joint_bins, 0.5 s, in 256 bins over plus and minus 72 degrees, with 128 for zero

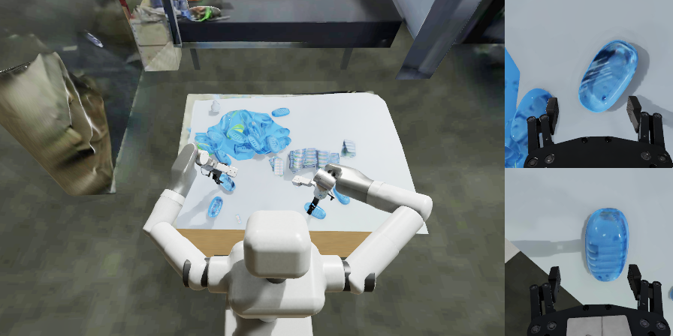R joints 99 47 -120 -104 91 65 1, 371 -203 80, -1 3 -100, 81 -58 -2, 70. L joints -54 42 51 -74 15 -2 -79, 523 232 103, 18 -33 -93, -91 31 -29, 70. Camera -152 45 1298, 51 3 -86, 3 -100 -2

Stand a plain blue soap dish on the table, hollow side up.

138 123 115 127 135 120 128 255 87 118 193 141 113 106 128 255
